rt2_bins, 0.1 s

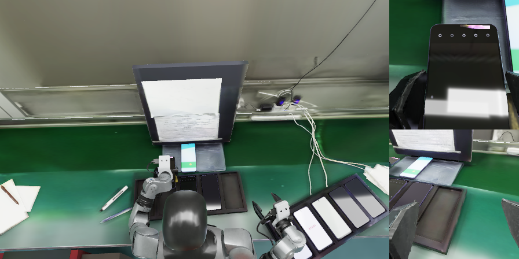R 168 -276 171, 88 39 -26, 39 -92 -7, 80. L 356 120 62, 72 4 -70, 4 -100 -2, 75. Camera -113 -19 1086, 56 1 -83, -1 -100 -2

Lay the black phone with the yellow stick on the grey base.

0 128 128 128 128 128 128 0 133 128 128 128 131 128 145
